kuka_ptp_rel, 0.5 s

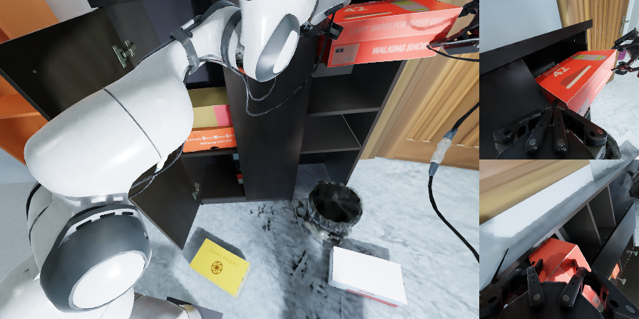R joints -23 7 8 -78 55 122 66, 742 -345 1012, 73 53 -43, -65 36 -67, 70. L joints 2 6 -32 -82 15 150 4, 692 -56 1041, 82 -36 -44, -50 -82 -27, 0. Camera 48 2 1218, 64 25 -73, 24 -96 -12

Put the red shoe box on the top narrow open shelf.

R: PTP_REL {A1 2.75, A2 8.04, A3 0.15, A4 10.26, A5 -3.26, A6 0.05, A7 3.63}
R: GRIP(70.0)
L: PTP_REL {A1 -2.25, A2 7.22, A3 1.24, A4 8.61, A5 1.25, A6 -1.75, A7 2.23}
L: GRIP(0.0)
